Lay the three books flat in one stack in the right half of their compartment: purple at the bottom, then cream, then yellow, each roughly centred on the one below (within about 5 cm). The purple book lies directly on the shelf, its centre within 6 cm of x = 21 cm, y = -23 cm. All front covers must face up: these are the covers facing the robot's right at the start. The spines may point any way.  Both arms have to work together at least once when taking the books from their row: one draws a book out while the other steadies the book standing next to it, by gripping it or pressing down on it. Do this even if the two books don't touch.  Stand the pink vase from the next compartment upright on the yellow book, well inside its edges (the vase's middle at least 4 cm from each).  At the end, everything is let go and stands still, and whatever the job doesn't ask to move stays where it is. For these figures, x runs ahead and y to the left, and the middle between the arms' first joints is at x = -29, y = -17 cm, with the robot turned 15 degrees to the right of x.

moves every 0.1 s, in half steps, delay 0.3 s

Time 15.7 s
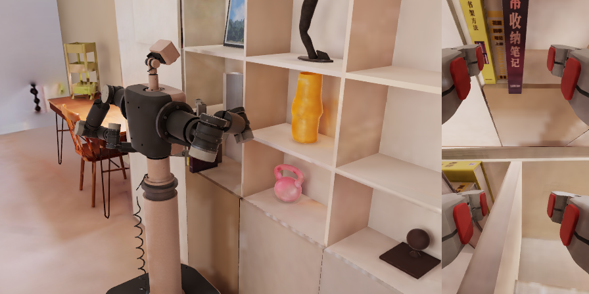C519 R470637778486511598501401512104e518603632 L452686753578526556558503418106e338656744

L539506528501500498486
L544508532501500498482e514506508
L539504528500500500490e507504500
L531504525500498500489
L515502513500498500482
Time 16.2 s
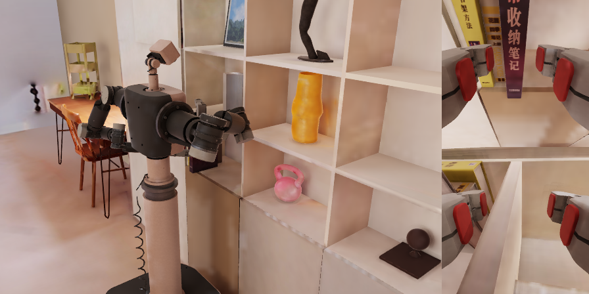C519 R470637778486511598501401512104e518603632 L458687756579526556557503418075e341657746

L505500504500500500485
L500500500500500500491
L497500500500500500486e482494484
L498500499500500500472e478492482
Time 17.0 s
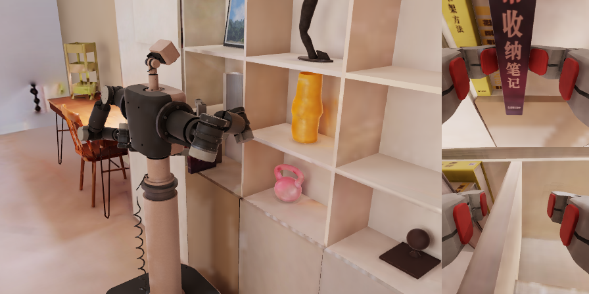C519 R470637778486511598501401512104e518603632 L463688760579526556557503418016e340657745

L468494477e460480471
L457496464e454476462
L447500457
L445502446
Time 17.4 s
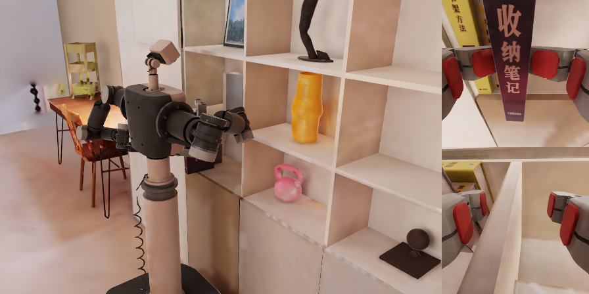C519 R470637778486511598501401512104e518603632 L461688759579526556558503418009e338656743

L445502440
L445500440
L445500440e467472457
L456502451e472474460
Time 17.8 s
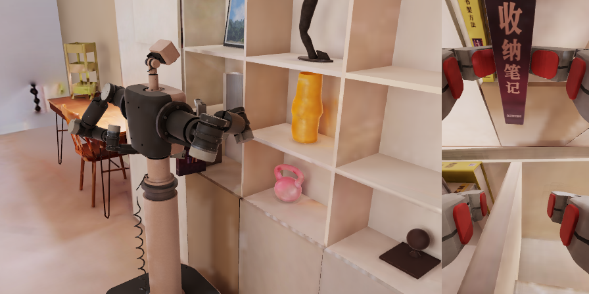C519 R470637778486511598501401512104e518603632 L450687749579525556558503418009e331652736

L465502463
L482500480
L496502492
hold
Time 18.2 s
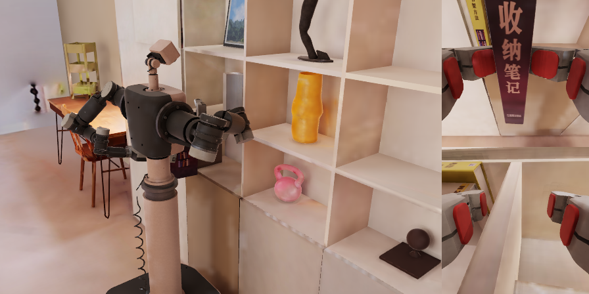C519 R470637778486511598501401512104e518603632 L440687739579526556558503418009e326648729

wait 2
R500484497
R500466493
R495474459500498500500
R490488429500494500500
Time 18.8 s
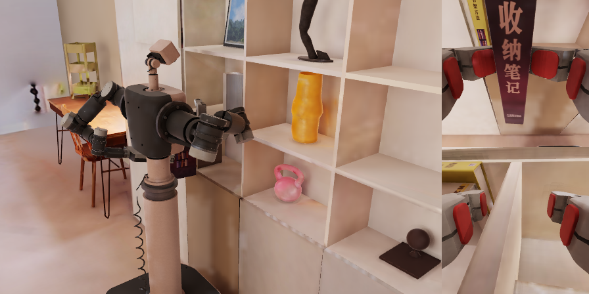C519 R470637778486512598501401512105e519602632 L439687737579526556557503418009e325647728

R488494405498492499500 L509500487490500493496
R488494390497492500500 L518502476479500488496
R493496386497492500500 L528504461468500479496
R501496387497492500500 L538506448460500473496e512512487
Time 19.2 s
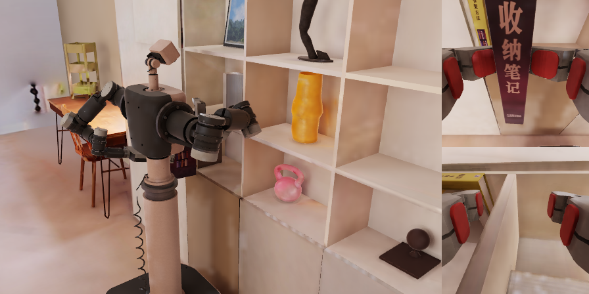C519 R467634767482512598501401513106e525595628 L439687737579526556558501418009e325648728

R524502382495494506500e572486431 L544506443455500470496e516516485
R546508375493496510500e583496412 L542508442452498468496
R563510373491498513500 L545506438452500468496
R571512371489500515500 L546506437452500468496
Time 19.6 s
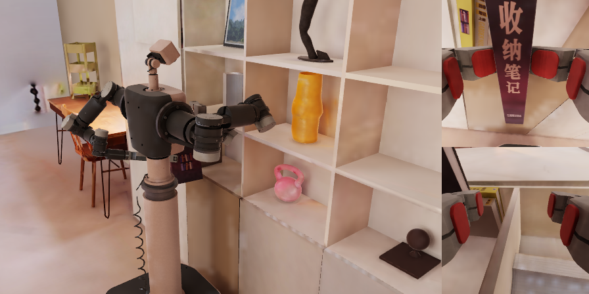C519 R467633743476514596501401515106e537588617 L445689727583526549555470422009e328650726

R575512372492500514500 L548508441452500468496
R575512372492500514500 L551510440452500468496
R580514373491504516500 L555520451452500468496
R580516373491506516500 L562530459452500468496
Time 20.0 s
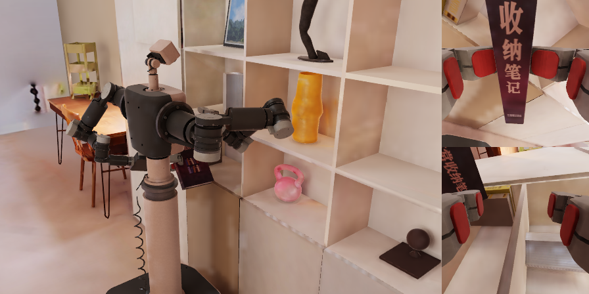C519 R478635715472518595509403521106e553587592 L454691715589522541544431442009e335656724

R580522375493514517500e468482319 L573546474452500468496
R588524379496520519500e441472339 L583560484452500468496
R582532379497528525500 L585556505466498475496
R586538382498536526500 L583548518476498482496
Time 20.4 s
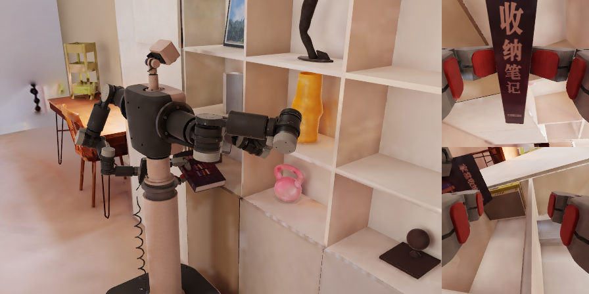C519 R493639687472521594522406527106e557587554 L467697704593514534523406474009e347663721

R581546388498546533500 L573536533487500491496
R582550394500552534500 L568526542
R580558393499556539500 L549522535
R576560392499556539500 L530518524
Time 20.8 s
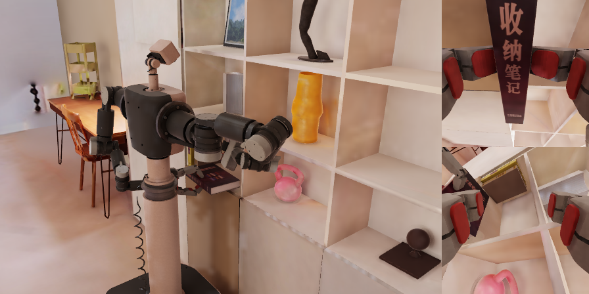C519 R509645662489517598545413520106e544587526 L483709705594507532508400499009e364668717

R573570400498550543500e569638589 L515520511
R579572404502550548500 L505522504
R591570442508534547500 L503514500500500500540
R604566479516520546500 L501504498500500500540
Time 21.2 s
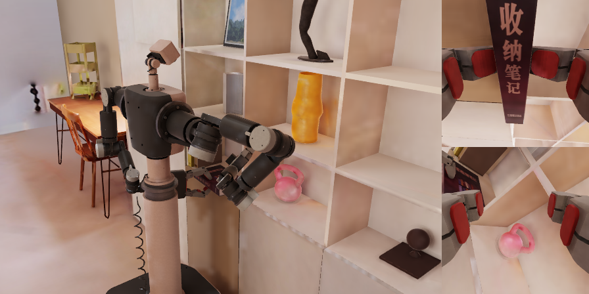C519 R528654640525517595569428495106e547598528 L492714712595507532507400499008e371669718

R621548514523508536500e510448510 L500500500500500500540
R614542541528498533500 L500502500500500500523
R610534560529490528500 L500502500500500500516
R600538567530484529500
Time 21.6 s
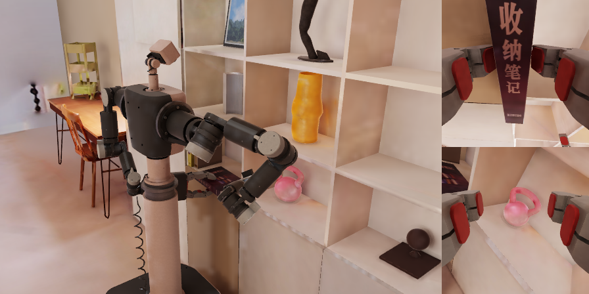C519 R548670630539523589587460473106e551606535 L493716712595506532507400499050e373669716

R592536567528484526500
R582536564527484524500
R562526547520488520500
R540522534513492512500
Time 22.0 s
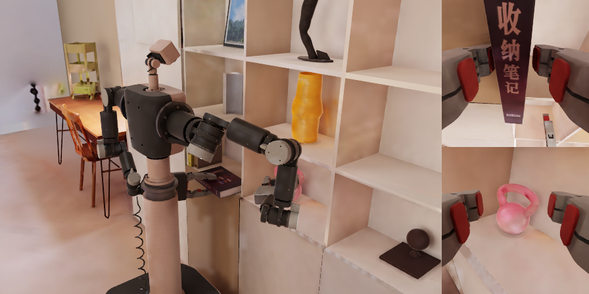C519 R572678641528511595596488473106e557610547 L493716712595506532507400499067e373669716

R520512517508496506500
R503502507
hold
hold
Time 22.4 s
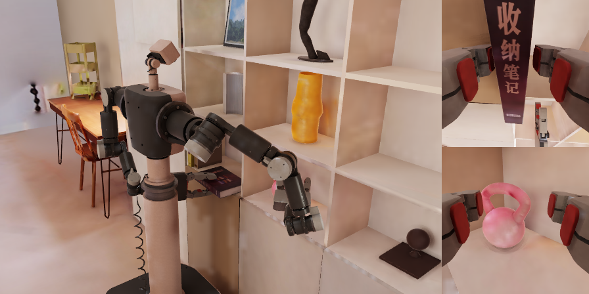C519 R584683650521501598598503479106e557624557 L493716712595506532507400499068e373669716

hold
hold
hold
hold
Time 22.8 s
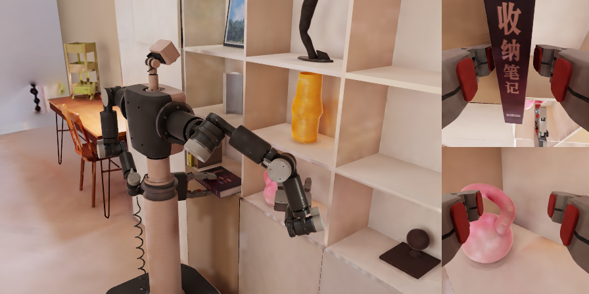C519 R585684650520500598598503480106e556626558 L493716712595506532507400499069e373669716

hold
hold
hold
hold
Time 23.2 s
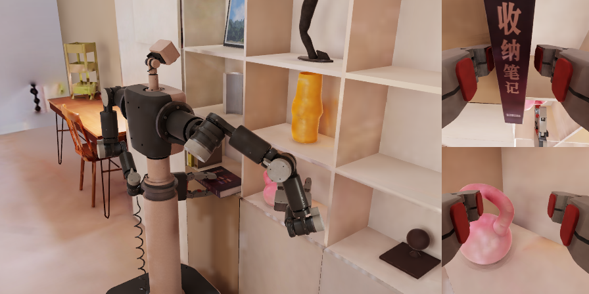C519 R585684650520500598598503480106e556626558 L493716712595506532507400499070e373669716

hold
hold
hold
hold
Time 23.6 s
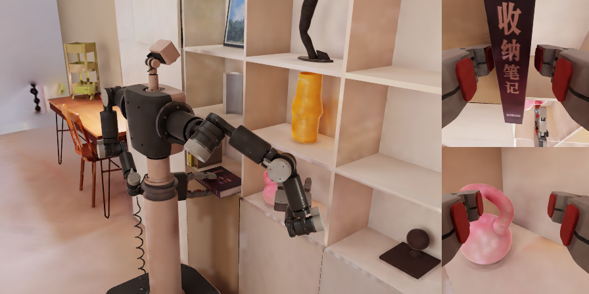C519 R585684650520500598598503480106e556626558 L493716712595506532507400499069e373669716

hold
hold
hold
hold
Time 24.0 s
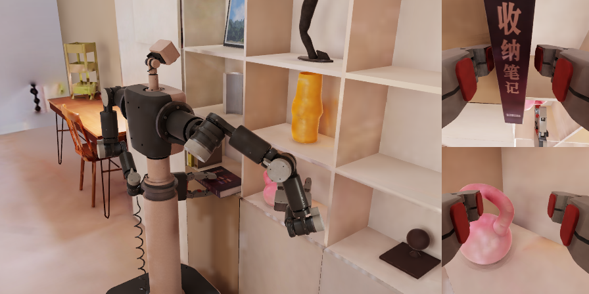C519 R585684650520500598598503480106e556626558 L493716712595506532507400499068e373669716

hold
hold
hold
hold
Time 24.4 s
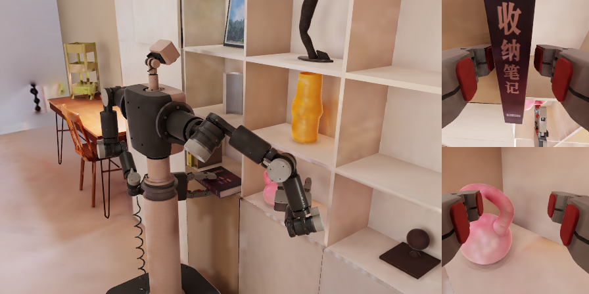C519 R585684650520500598598503480106e556626558 L493716712595506532507400499068e373669716

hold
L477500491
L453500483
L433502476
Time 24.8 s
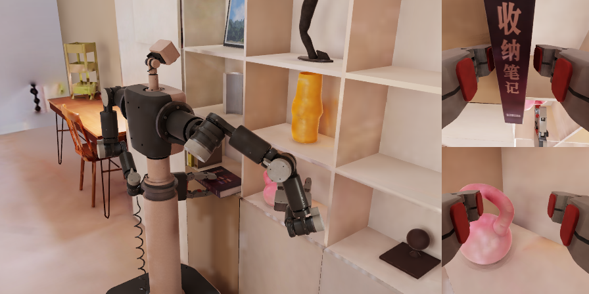C519 R585684650520500598598503480106e556626558 L493716712595506532507400499068e373669716

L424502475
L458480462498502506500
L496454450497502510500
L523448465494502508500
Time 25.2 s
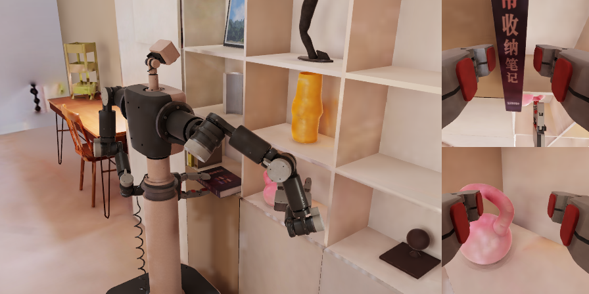C519 R585684650520500598598503480106e556626558 L483715709594505532506400499068e368669715

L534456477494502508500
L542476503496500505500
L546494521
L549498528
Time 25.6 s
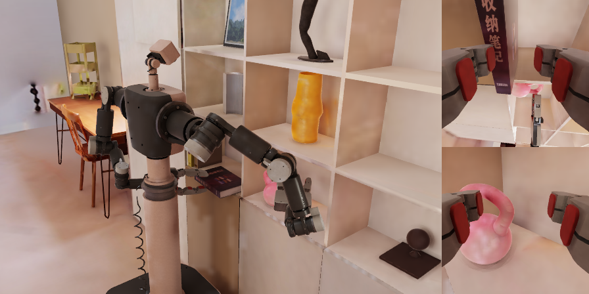C519 R585684650520500598598503480106e556626558 L483707700595512530512401500069e362668717

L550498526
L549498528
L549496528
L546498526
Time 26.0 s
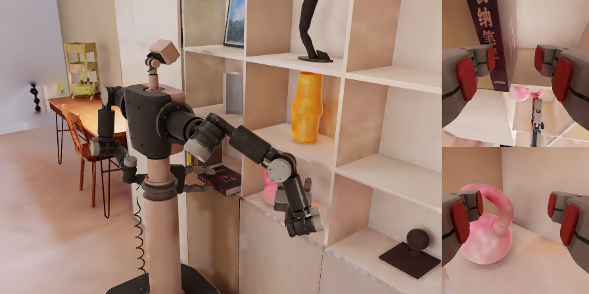C519 R585684650520500598598503480106e556626558 L492706704594514530514401502069e365669719

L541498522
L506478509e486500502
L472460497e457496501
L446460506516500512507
